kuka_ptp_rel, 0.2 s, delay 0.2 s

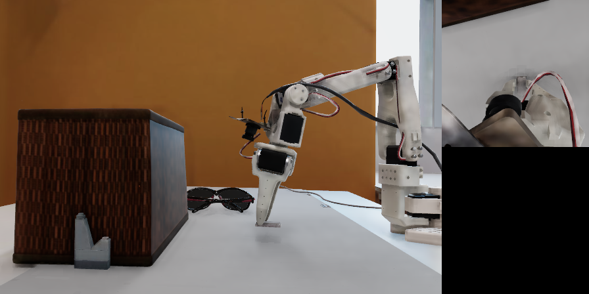R joints -19 6 12 60 64, 220 81 34, 18 5 -98, -16 -98 -8, 14. Camera 233 565 112, 9 -100 1, -100 -8 2

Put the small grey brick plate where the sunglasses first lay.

PTP_REL {A1 1.52, A2 5.55, A3 -4.99, A4 -0.02, A5 -0.21}
GRIP(0.0)
